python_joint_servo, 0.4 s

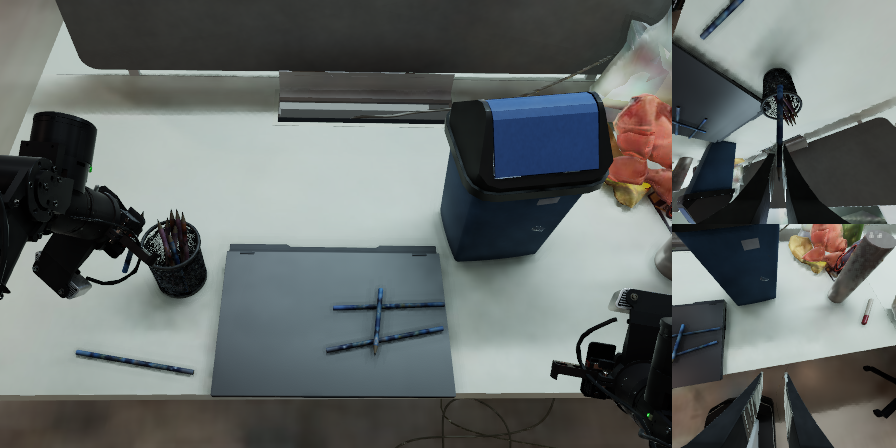R joints -9 54 51 -43 0 0, 280 -338 199, 66 -10 -74, -14 -99 1, 24. L joints -4 100 100 -64 7 -147, 418 269 210, 42 -15 -90, 57 81 13, 6. Camera -4 -2 856, 57 0 -82, 5 -100 3
right.servo_j([-0.163, 0.946, 0.894, -0.755, 0.004, 0.002])
right.gripper.move(0.024)
left.servo_j([-0.070, 1.747, 1.749, -1.119, 0.117, -2.559])
left.gripper.move(0.006)

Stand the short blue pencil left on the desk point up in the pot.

left.servo_j([0.043, 1.642, 1.489, -0.675, 0.409, -2.793])
left.gripper.move(0.000)
